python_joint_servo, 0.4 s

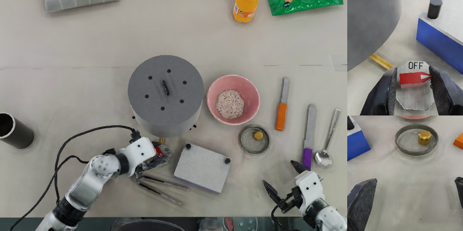R joints 8 -41 -21 6 26 9 61, 239 -260 37, 69 57 -46, 63 -78 -2, 81. L joints -15 36 -17 -24 -15 43 -35, 265 34 31, 43 -72 -55, -86 -51 0, 31. Camera 93 -16 923, 29 3 -96, 10 -99 0
right.servo_j([0.146, -0.721, -0.373, 0.097, 0.452, 0.154, 1.071])
right.gripper.move(0.081)
left.servo_j([-0.259, 0.623, -0.305, -0.422, -0.261, 0.743, -0.605])
left.gripper.move(0.031)

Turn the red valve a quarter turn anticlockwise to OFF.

left.servo_j([-0.141, 0.389, -0.266, -0.661, -0.253, 1.079, -0.217])
left.gripper.move(0.000)
